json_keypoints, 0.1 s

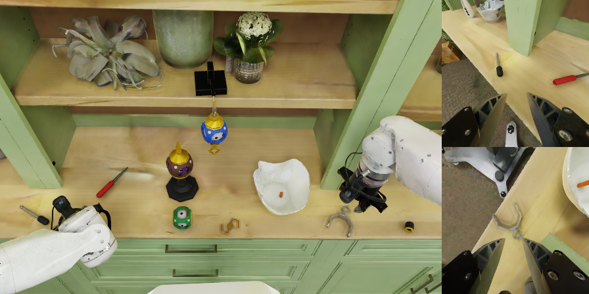R 491 -400 82, 7 -3 -100, 83 56 4, 34. L 459 374 62, 51 48 -72, 68 -73 -1, 36. Camera 2 2 909, 65 -4 -76, -3 -100 2
{"right": {"points": [482.7, -396.5, 201.5, 469.0, -415.3, 80.8, 513.7, -385.5, 83.0]}, "left": {"points": [397.9, 316.1, 148.2, 478.0, 353.4, 62.2, 439.7, 394.2, 62.5]}}

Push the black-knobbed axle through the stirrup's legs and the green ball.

{"right": {"points": [488.3, -397.4, 196.7, 473.6, -418.6, 76.4, 513.1, -381.8, 77.2]}, "left": {"points": [405.6, 333.2, 146.1, 481.8, 379.6, 61.1, 439.1, 416.2, 61.4]}}
